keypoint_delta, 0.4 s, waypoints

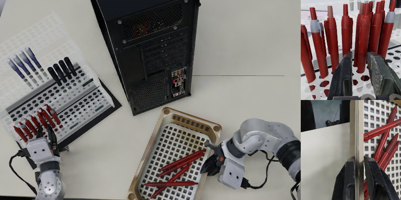R 88 792 190, -58 76 -30, -81 -49 33, 9. L -349 777 313, -28 5 96, 96 4 28, 18. Camera 868, -6 89 45, 100 7 0

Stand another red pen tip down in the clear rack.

R499499500494497503507505497 L542463490573557487579551513
